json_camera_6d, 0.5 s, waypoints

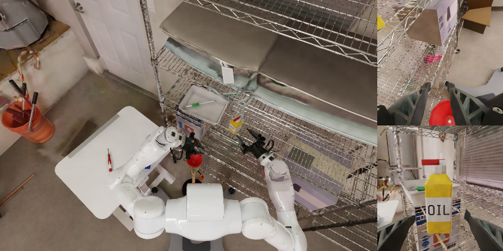R 299 48 1203, -55 -71 44, 83 -48 27, 74. L 71 144 1219, 71 38 59, -19 91 -36, 29. Camera 1297, -1 -49 -87
{"right": {"position": [0.299, 0.048, 1.203], "rotation": [-0.024, -0.515, -0.857, 0.833, -0.485, 0.268], "gripper": 0.074}, "left": {"position": [0.071, 0.144, 1.219], "rotation": [0.673, -0.140, -0.727, -0.194, 0.914, -0.356], "gripper": 0.029}}

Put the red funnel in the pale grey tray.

{"right": {"position": [0.299, 0.048, 1.203], "rotation": [-0.024, -0.516, -0.856, 0.832, -0.485, 0.269], "gripper": 0.074}, "left": {"position": [0.013, 0.143, 1.312], "rotation": [0.854, -0.136, -0.502, -0.112, 0.895, -0.432], "gripper": 0.030}}
